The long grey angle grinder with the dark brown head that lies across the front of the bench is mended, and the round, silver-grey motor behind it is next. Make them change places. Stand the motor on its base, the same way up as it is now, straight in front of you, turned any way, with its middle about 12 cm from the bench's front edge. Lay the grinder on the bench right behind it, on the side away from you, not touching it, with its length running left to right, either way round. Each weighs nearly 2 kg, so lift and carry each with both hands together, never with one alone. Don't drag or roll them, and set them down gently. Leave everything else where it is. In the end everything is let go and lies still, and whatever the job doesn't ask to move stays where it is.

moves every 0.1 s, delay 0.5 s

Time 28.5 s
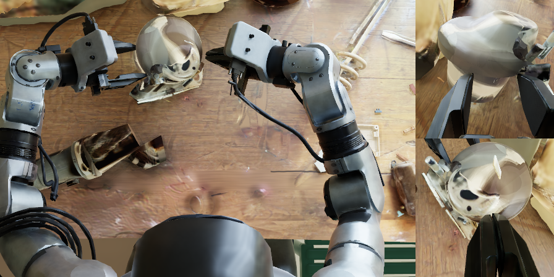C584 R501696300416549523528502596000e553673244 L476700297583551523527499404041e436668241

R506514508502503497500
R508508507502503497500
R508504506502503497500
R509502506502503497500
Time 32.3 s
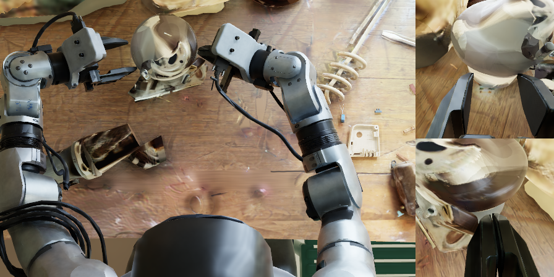C584 R498709305421550534540500592000e546675245 L471706302583548529533501406041e441670244

R498501498 L493508497497498502500
R498501498 L493508498497498502500
R499501498 L494507498498499502500
R499500498 L497504498
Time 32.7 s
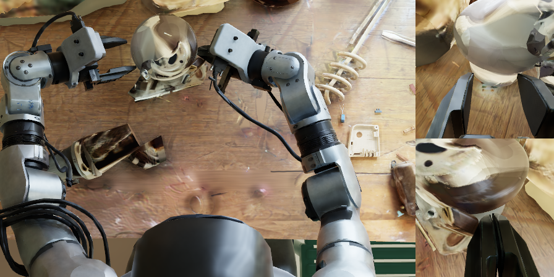C584 R497709305421551535541500591000e546675245 L471707302583548530533501406041e442670245

L499502499
hold
hold
hold
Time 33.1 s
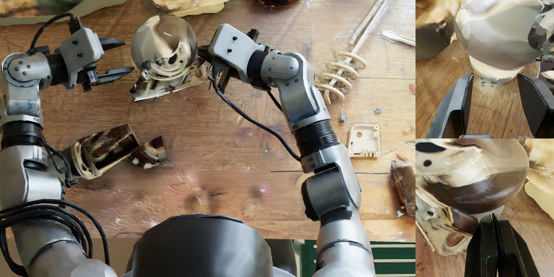C584 R497709305421551535541500591000e546675244 L469708302582549530535499406041e442670245

hold
hold
hold
R499500501 L503500500
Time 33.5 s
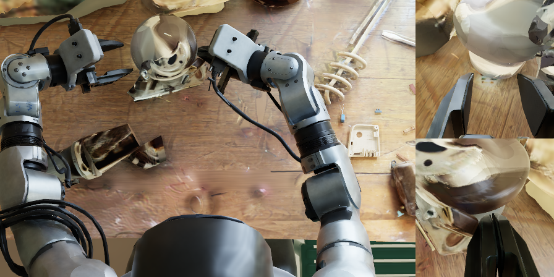C584 R497709305421551535541500591000e546675244 L469708301581550530535499406041e442670245

R499500502 L505500500
R498501503500499500500 L510500500500501500500
R497500505 L512501500499501500500
R496500505501498500500 L514501500
R495500505 L513501500499502500500
R495499503 L511501500
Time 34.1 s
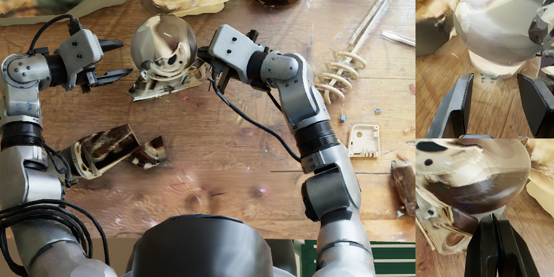C584 R497709305421551535540500592000e546675244 L469708301581550530534500406041e442670245

R495499502 L509499501
R495498501 L507497502
R494498501 L507496502
R495497501 L507496502
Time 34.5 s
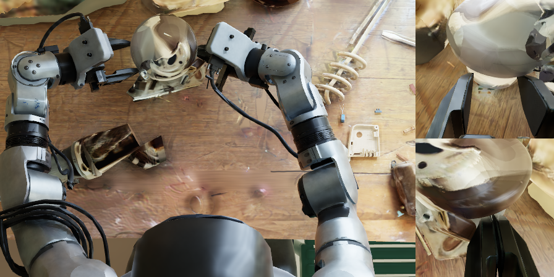C584 R496710306420551533539501592000e544674246 L473708301582550528533499406041e442671245

R495497500 L507496502
R495497500 L507495502
R495497500 L507495502
R496497500 L507495502
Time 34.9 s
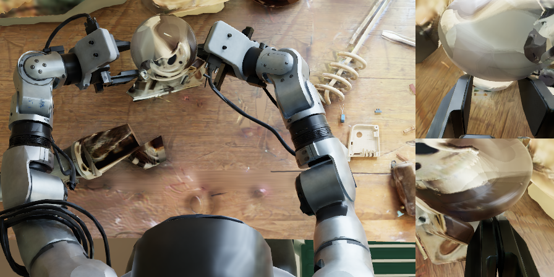C584 R495710306421552533539501592000e544673247 L474710301581552527533498405041e442671245

R496497500 L506495502
R496497500 L506495502
R496497500 L506496502
R497497500 L506496502
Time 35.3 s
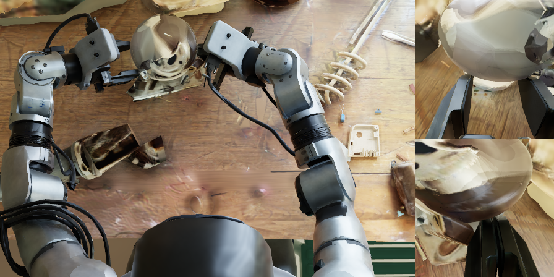C584 R495710306421552534540500592000e543673247 L474710301581552527533498406041e442671245

R497497500 L505495502
R497497500 L505495502
R497497500 L504495502
R497497500 L505495502
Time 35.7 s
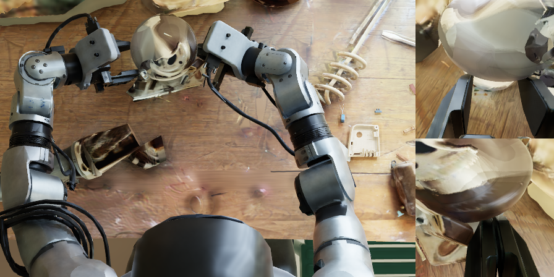C584 R495711306422552534539500592000e543673247 L474710301581553527533498406041e442671245

R497497500 L504495502
R497497500 L504495502
R497497500 L505495502
R497497500 L505495502
R497497500 L504495502
R497496500 L505494502
R497495500 L505493501
R497494500 L505492502
R497493500 L506491502
R497491500 L505490502502501498500
R497490500 L506488502502501498500
R496489501501498502500 L506487503503501497500
